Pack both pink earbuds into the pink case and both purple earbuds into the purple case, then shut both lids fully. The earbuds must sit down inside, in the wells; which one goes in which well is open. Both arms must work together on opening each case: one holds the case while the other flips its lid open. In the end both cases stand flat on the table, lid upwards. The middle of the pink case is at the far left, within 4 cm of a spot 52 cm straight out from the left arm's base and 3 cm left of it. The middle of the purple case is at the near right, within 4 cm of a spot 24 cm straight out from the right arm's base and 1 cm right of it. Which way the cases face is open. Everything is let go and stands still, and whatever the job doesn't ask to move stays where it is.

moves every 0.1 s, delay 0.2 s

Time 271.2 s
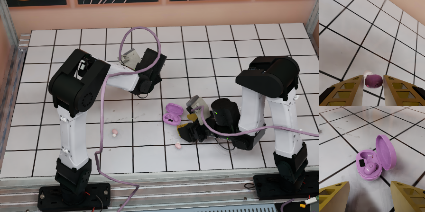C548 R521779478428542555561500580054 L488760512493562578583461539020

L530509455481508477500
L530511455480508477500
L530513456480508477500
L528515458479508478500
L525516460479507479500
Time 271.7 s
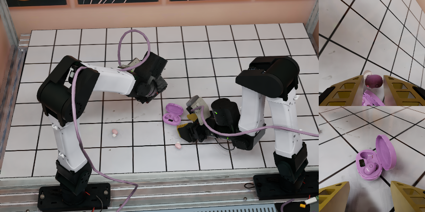C548 R521779478428542555561500580054 L498760499517572567574445540020

L520512468483506484500
L518511473484506485500
L516510476486505486500
L514510478486505486500
L513508482488504488500
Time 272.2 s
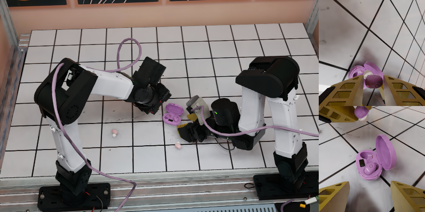C548 R521779478428542555561500580054 L505766488535578551564440548020

L512506487491504490500
L509506492493503493500
L505510493493502496500
L503511494494501498500
L502513494494501498500
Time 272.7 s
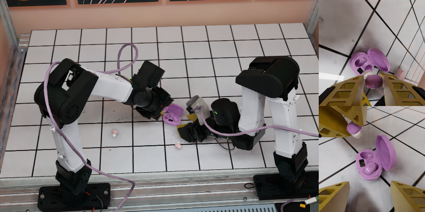C548 R521779478428542555561500580054 L507767484542579545561439550020

L502515494493501499500
L502515494493501499500
L502513494493502499500
L502511494494502499500
L502510495494502499500
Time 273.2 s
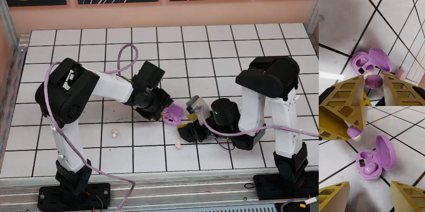C548 R521779478428542555561500580054 L507769484542579544561439551020

L502510495494501499500
L501508496495501499500
L501504497497500499500
hold
hold
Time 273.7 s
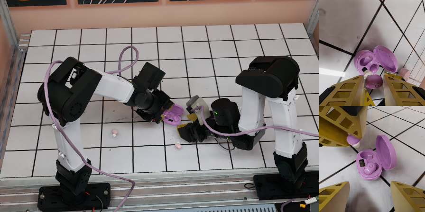C548 R521779478428542555561500580054 L507771483543581540561441553020

hold
hold
L501504502
L502506503
L503505503
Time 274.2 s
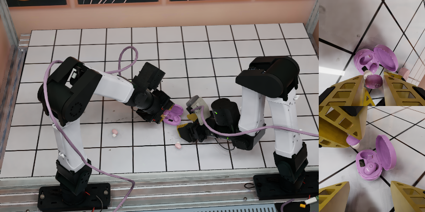C548 R521779478428542555561500580054 L508771483544581539561441554020

L504502505
L505500506502501498500
L505501507503501498500
L505501506503500498500
L505500506503500498500
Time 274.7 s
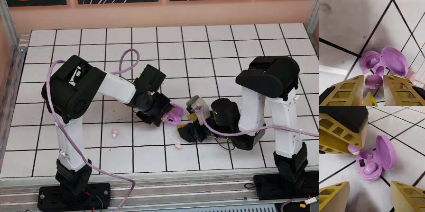C548 R521779478428542555561500580054 L508775483542583537562444555020

L504499505503500499500
L503499504
L503498503
L503498503
L502498503
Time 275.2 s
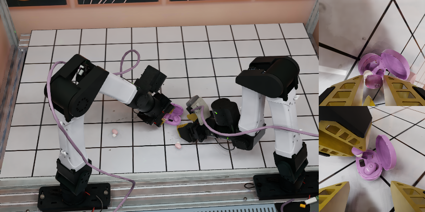C548 R521779478428542555561500580054 L508776483543582538561443555020

L502498503
L502499501
hold
hold
hold
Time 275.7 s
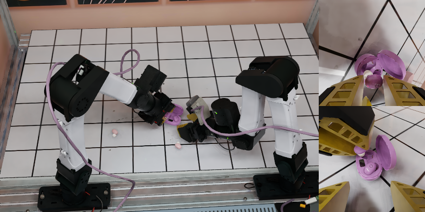C548 R521779478428542555561500580054 L509775484544581539561441554020

hold
L499501501
L498502502
L498503502
L499503502
L499504502
L499505501500500500500
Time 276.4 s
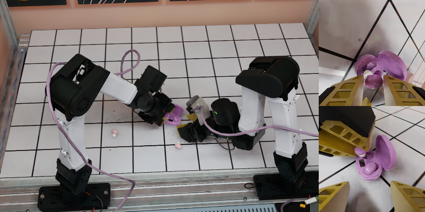C548 R521779478428542555561500580054 L509776484544581539561442554020

L498504501
L498503500
L498502500
L497502500
L497503499
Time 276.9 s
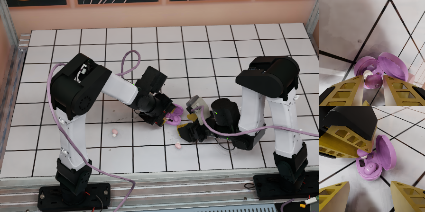C548 R521779478428542555561500580054 L509777485544581539560441554020

L497502499
L497502499
L498501500
hold
hold
hold
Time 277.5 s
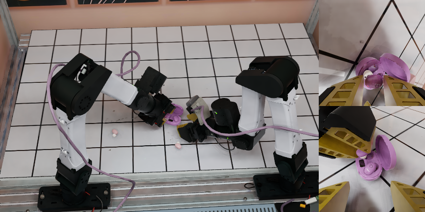C548 R521779478428542555561500580054 L509777485544581539560441554020

hold
R500500498 L500500499499500501514
R501500497 L500500499499500501507
R502500498
R502500498 L498502497
R502500498 L499502498
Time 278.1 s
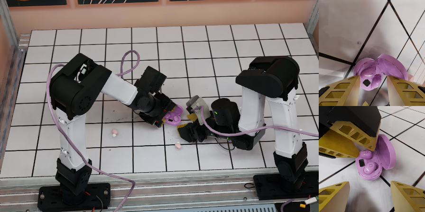C548 R521779478428542555561500580054 L509777485544580540560441554028

R502501498 L499502498
R502500498 L498494496499501501500
R502500498 L498486494
R502500498 L495472490501501499500
R501500498 L493458489503501498500
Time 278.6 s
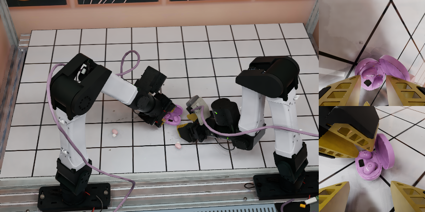C548 R521779478428542555561500580054 L508777484543582538561443555027

L498456496510507496509
L502466500515513496509
L503480503517518498505
L503486504518521499500
L506481508521523497500
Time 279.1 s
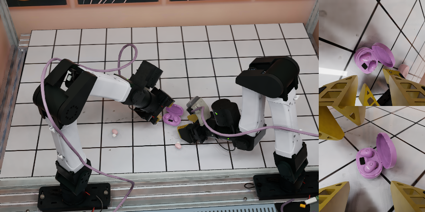C548 R522779477428543554560500580054 L506769482545581539565441548035

L510475511524525495500
L511473511525525494500
L512472511526526494500
L512472512526526494500
L512472512527526494500
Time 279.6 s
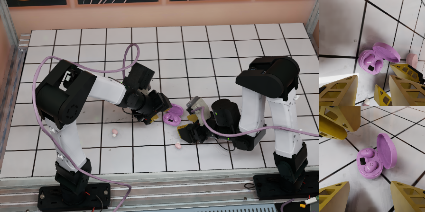C548 R521779477428543554560500580054 L505770482553576537577438517035

L512474511526526495500
L511477509525527495500
L511479509525527496500
L511482509524527496500
L512483509524527497500
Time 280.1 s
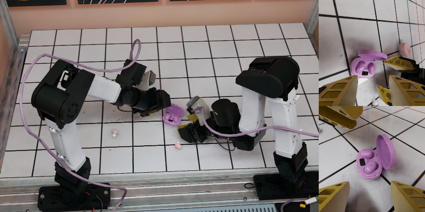C548 R521779478428542555560500580054 L505766485565567536575437481035

L512481511525527497500
L513477514526527496500
L513476515526527495500
L513478513525527496500
L511481510524527497500
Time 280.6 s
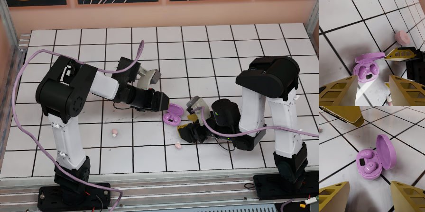C548 R521779478428542555560500580054 L506766487572563528567444451035

L510484508523527497500
L508486506522527498500
L508488504521528498500
L507489503520528498500
L507490503519528498500
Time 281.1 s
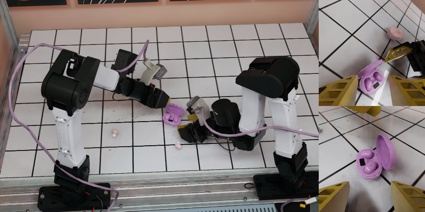C548 R521779478428542555560500580054 L507764491579558520549460423035

L506492501519527498500
L505493500518527498500
L504494498517527499500
L504494499517527499500
L503495497517527498500
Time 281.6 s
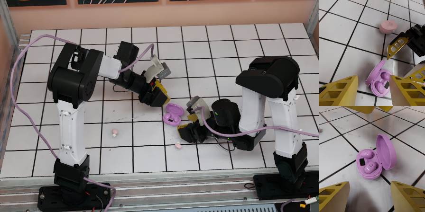C548 R521779478428542555560500580054 L509763494582557507522479405035

L503497495516527498500
L502498494515527498500
L502500494509520498500
L501502493503513497500
L501503491498507497500
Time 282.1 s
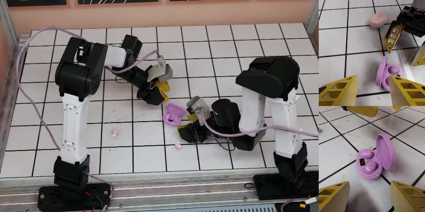C548 R521779478428542555560500580054 L509764496580560494492500400035

L501501494497504497500
L503499497497502496500
L503498498497501496500
L503497499498501496500
L504496499498501496500
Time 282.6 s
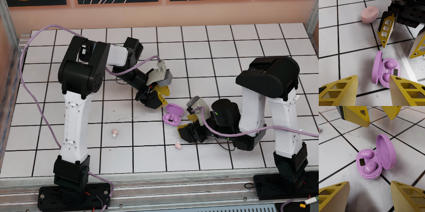C548 R521779478428542555560500580054 L509767494578561488484501401035

L504495499498501496500
L504495499498501496500
L503495499498500496500
L504495499498500496500
L503495500498500496500
L502496500498500497500
L502497501
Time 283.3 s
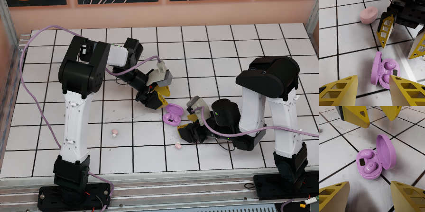C548 R521779478428542555560500580054 L509767493579560487484500401035

L501498501
hold
hold
hold
R497506501500501500500 L508502499
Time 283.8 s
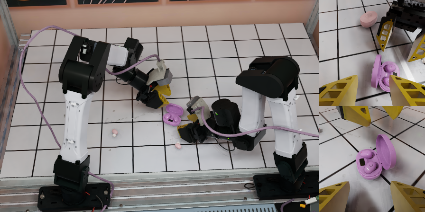C548 R521779478428542555560500580054 L510766493581558486483500401035

R495510502 L514504497
R494512503 L518505497
R493513505 L515510497
R492508508 L510514497
R491506508 L505516498
R492507507 L503517497
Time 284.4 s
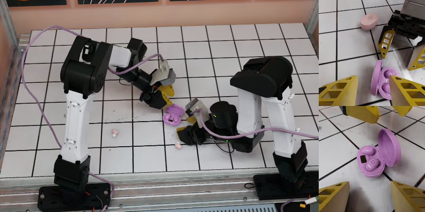C548 R520781477428543555561500580054 L513767493581557486484498401035

R492508507 L502517494
R492508507 L501517493
R491509508 L501517491
R494511505 L501514493
R497512503498501498500 L502511494
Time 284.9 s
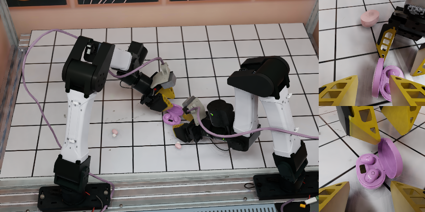C548 R518780480427540556561500579054 L513770493581557487485498401035

R499514501498501497500 L502509495
R500514501498501497500 L502508495
R499512502498501497500 L502509494
R499511502 L502509494
R499509502 L502507495
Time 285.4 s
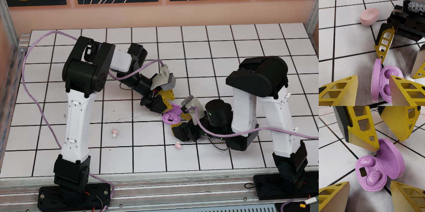C548 R517780480427540556561500579054 L513771493581557487485499401035

R500508501 L502504498
R501506500 L500503500
R501503499 L499502500
R501502499 L499502500
R501502499
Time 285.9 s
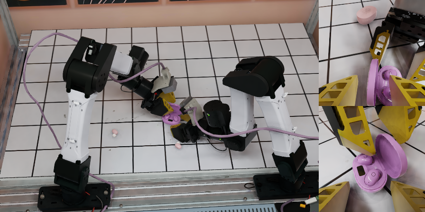C548 R516782481428541556562500579054 L513773491581557486484499401035

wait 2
R500501501
R500501502
R500502501500500500493
R501502501500500500493
R501501501500500500486
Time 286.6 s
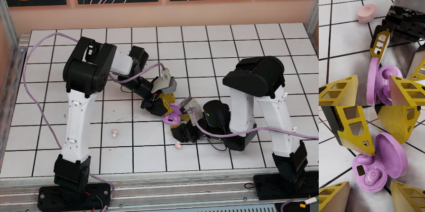C548 R516783481428542556562500579052 L513773491580558487484499401035

R501501500500500500486
R501501500500500500486
R501501500500500500489
R501501500500500500493
R501501500500500500493
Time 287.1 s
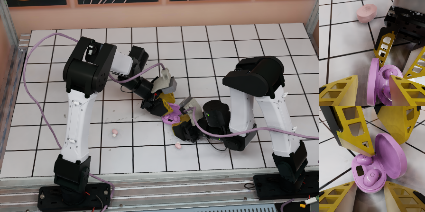C548 R516783481429541556562500579036 L513773491580558487484499401035

R501501500500500500493 L498499496
L497498492
L496497490
L496492491
L497486492504500498500
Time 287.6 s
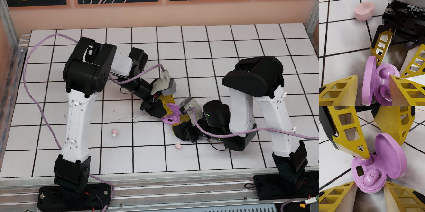C548 R516783481428541557562500579036 L512775490580559485484497401035

L497482491505500498500
L496481489504500498500
L495483487503500498500
L495487487503500499500
L496489488503500498500
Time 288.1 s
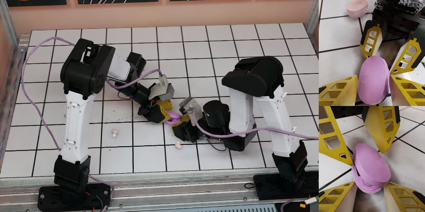C548 R516783481428541556562500579036 L511775485580559486484497401035

L497492491504500498500
L497495492504500498500
L498499493503500499500
L497503493
L497506493
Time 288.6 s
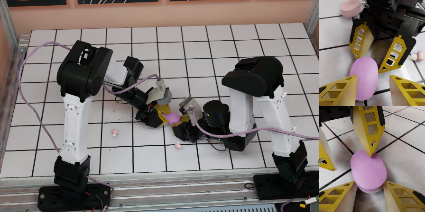C548 R516783481428541556561500579036 L509776482581558487484499401035

L497509493
L496508494498499503500
L495508494498499503500
L495508494497499504500
L495508494497499504500
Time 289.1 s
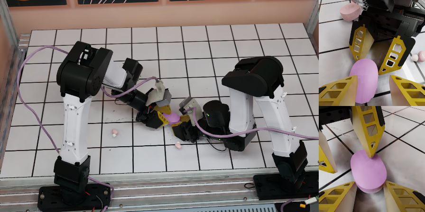C548 R516783481428541556561500579036 L510776481582555488484503401035

L495508493497499504500
L495508494497499504500
L493496497500498503500
L491486499502497502500
L491484500502497502500
L488478502502496502500
L488474505502495500500
L486471507502495499500
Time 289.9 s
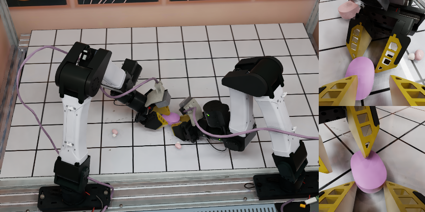C548 R516783481428541556562500579036 L509776480581557488485502401035

L487472507502495499500
L488476506502496499500
L491476505503497499500
L491476506503497498500
L491475507504497498500
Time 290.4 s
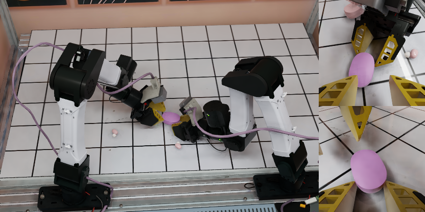C548 R516783481428541556562500579036 L505772481581558491489501401035

L491475508504497498500
L493476507504497498500
L495478507504498498500
L497480507505499498500
L497481507505499498500
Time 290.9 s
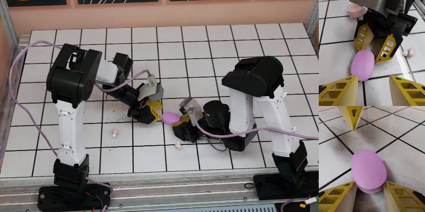C548 R516783481428541556562500579036 L503769481581558493491499400035

L497481508505499498500
L498480508505499498500
L498482508505499498500
L500487507504500498500
L501493504503500498500
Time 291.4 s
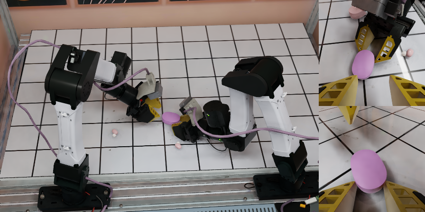C548 R516783481428541556562500579036 L502767481581558494493500400035

L501498501
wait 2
R500498501
R499495501501500501490
R499495501
R498495501
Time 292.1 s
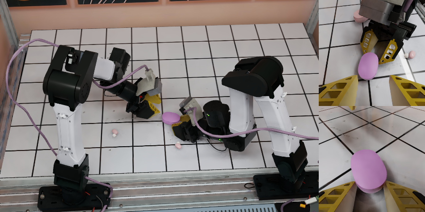C548 R516783481428541556562500579036 L502765483582558496493503400035

R499495501
R499495501
R496484503503500503490
R494473504505500506490
R493468505505500507490
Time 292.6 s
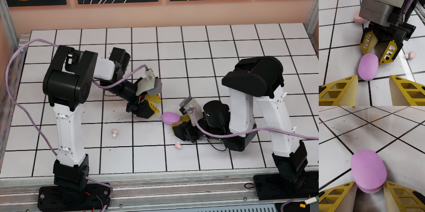C548 R516783481428541556562500579036 L502764483582557496493503400035

R491464507507499509490
R489465508507499510490
R489468507507499509490
R489470506506499509490
R489470506507499509490
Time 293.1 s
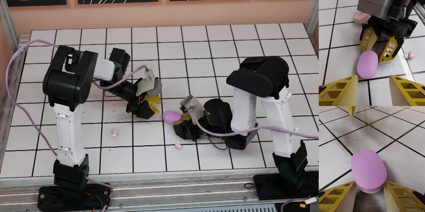C548 R517781481429542557562500578036 L502765483582557496493503400035

R489469506507499510490
R489470507507499510490
R489472506506499509490
R490476505506499508490
R492482504504499506490
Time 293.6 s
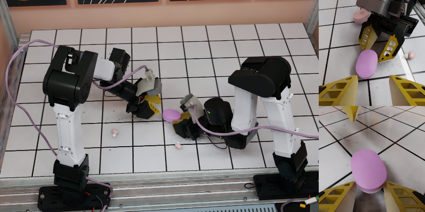C548 R516779481428540557562500578036 L502765483582557496493503400035

R494489503503499504490
R495493502502499503490
R496496501
hold
R500502499
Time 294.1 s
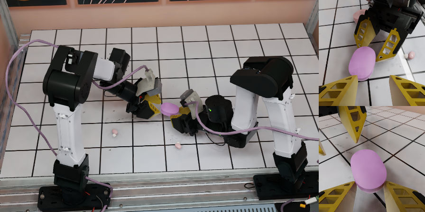C548 R514773483426532559562500578036 L502765483582557496493503400035

R500504499
R500504498
R500504498
R501504499
R501504499
R501504499
R501504499
R501504499
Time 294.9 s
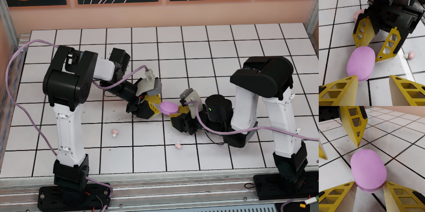C548 R514773483425531559562500578036 L502765483582557496493503400035

R501504499
R501504499
R501504500
R501503500
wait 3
L490497499
L480494498
R498489501502500502490 L473492498
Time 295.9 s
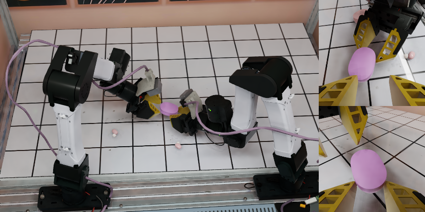C548 R514773483426532559562500579036 L502765483582557496493504400035

R497477502504500505490 L471491495
R496466503506500507490 L482494493497502500500
R495456505508500510490 L492495494497502500500
R507457513509501507490 L499494496
R520466521509502502490 L501493499
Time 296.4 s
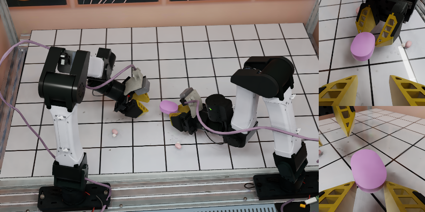C548 R513770483425529559562500579036 L493763483582557498494505400035

R522476520507503500490 L501493500
R529488518505503495490 L501493501
R532498514503502492490 L501494501
R538500516503502490490 L501496501
R542500517503503490490
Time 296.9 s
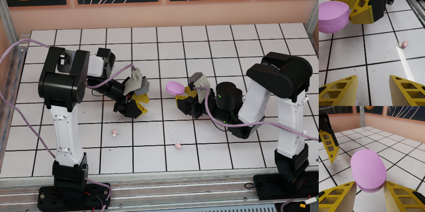C548 R520759492426518565565495576036 L493763482582557496493503400035

R541502512503502489490
R540505508502501489490
R540507506501500489490
R541508504500500489490
R541508502500500490490
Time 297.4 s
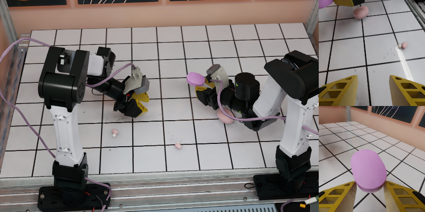C548 R536758501434521572570484570036 L493762482582557496493503400035

R541509498500500490490
R542511495499500490490
R541511493499500491490
R540510491498500491490
R539511488498500492490
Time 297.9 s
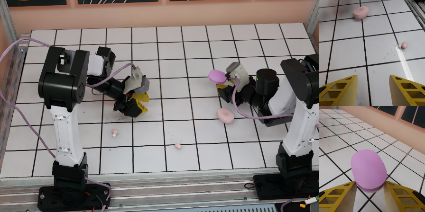C548 R555759505441526576572474564036 L493762482582557496493503400035

R539512485498500492490
R538514481497500493490
R537514479496500494490
R535513477497499495490
R533514474496499497490
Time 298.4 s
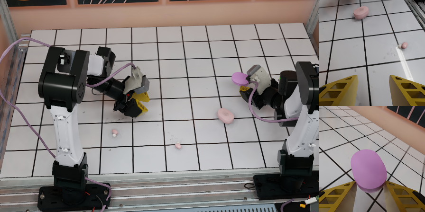C548 R574761504449530581574466559036 L493762482582557496493503400035

R530516470496500498490
R527516468496500499490
R524517465495500501490
R521519463495500504490
R517520461494500506490
